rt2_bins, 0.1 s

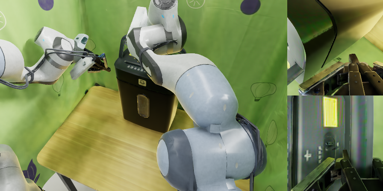R 694 68 462, 51 27 -82, 84 3 54, 29. L 603 266 329, 50 -49 -72, -31 67 -67, 0. Camera -84 -211 1001, 64 27 -72, 39 -92 0

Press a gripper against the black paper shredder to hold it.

0 127 128 129 128 125 128 254 129 126 117 121 129 125 254
